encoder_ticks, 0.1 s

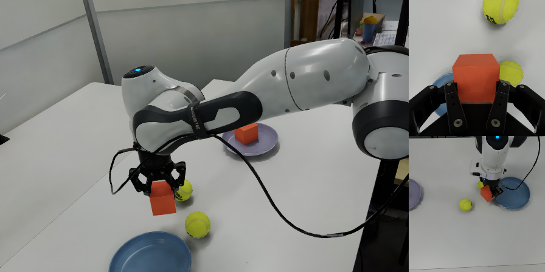R joints 43 30 -25 -83 14 110 59, 636 283 118, -1 2 -100, -69 -73 -1, 54. Camera 46 716 760, 58 -60 -55, -76 -65 -9
2537,2394,1763,1102,2207,3303,2721,54

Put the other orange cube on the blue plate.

2626,2357,1769,1050,2172,3324,2840,14
